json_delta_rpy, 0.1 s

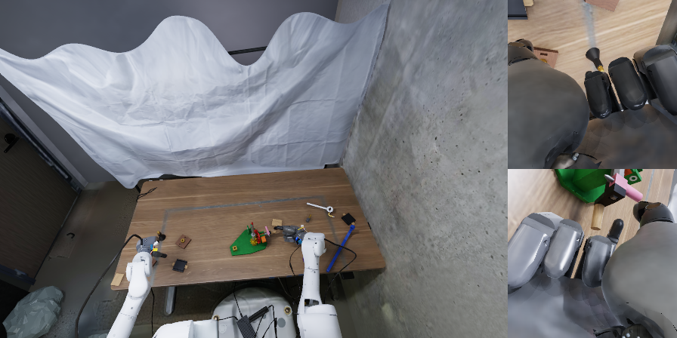R 528 -158 107, 9 98 -17, -33 19 93, 18, tips -67 -151 218, -66 -177 218, -31 -144 124, -10 -148 121, 4 -150 111. L 421 450 153, 1 2 -100, 79 61 2, 78, tips -63 118 228, -63 211 229, -23 143 133, -4 147 129, 11 154 118. Camera -90 -40 1311, 67 -1 -75, -6 -100 -3

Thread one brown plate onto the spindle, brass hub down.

{"right": {"grip": 0.22}, "left": {"position": {"x": -1.1, "y": 10.6, "z": -8.1}, "rotation": {"roll": 0.2, "pitch": 0.2, "yaw": 2.3}, "grip": 0.86}}
